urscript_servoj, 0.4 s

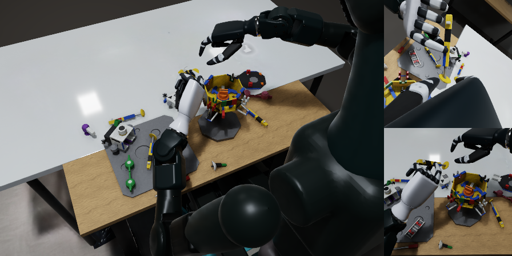R joints -78 -39 56 2 -3 10 30, 510 15 304, 2 77 -64, 83 34 44, 25, tips -31 58 214, -22 100 207, -28 67 143, -46 80 131, -69 89 130. L joints -23 18 -16 -6 137 6 38, 490 77 291, 91 -40 10, -36 -65 67, 12, tips 9 77 217, 2 111 213, 16 73 153, 34 84 140, 58 94 142. Camera -140 383 901, 56 -28 -78, -45 -89 0
servoj([-1.3544, -0.6868, 0.9851, 0.0293, -0.0594, 0.1727, 0.5169]) # right
rq_move(188) # right
set_thumb([-0.031, 0.058, 0.214]) # right
set_index([-0.022, 0.100, 0.207]) # right
set_middle([-0.028, 0.067, 0.143]) # right
set_ring([-0.046, 0.080, 0.131]) # right
set_little([-0.069, 0.089, 0.130]) # right
servoj([-0.4054, 0.3185, -0.2725, -0.1111, 2.3960, 0.0966, 0.6630]) # left
rq_move(223) # left
set_thumb([0.009, 0.077, 0.217]) # left
set_index([0.002, 0.111, 0.213]) # left
set_middle([0.016, 0.073, 0.153]) # left
set_ring([0.034, 0.084, 0.140]) # left
set_little([0.058, 0.094, 0.142]) # left

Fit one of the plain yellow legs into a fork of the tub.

servoj([-1.3493, -0.6755, 0.9886, 0.0325, -0.0634, 0.1727, 0.5121]) # right
rq_move(169) # right
set_thumb([-0.031, 0.059, 0.214]) # right
servoj([-0.4398, 0.3098, -0.2938, -0.0775, 2.4305, 0.1110, 0.6826]) # left
rq_move(255) # left
